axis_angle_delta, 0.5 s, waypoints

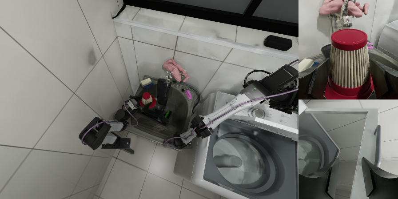R 63 -631 485, -28 -93 -24, -54 -6 84, 44. L 265 0 207, 61 -73 29, -77 -64 1, 73. Camera -128 -37 970, 46 2 -89, 1 -100 -2

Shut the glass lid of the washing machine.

right position: -3.0 -0.2 4.6; rotation: -0.78 -0.13 -0.61 12.8; gripper: 4.5
left position: 0.0 0.1 0.4; rotation: 0.06 -0.66 0.75 1.0; gripper: 4.0
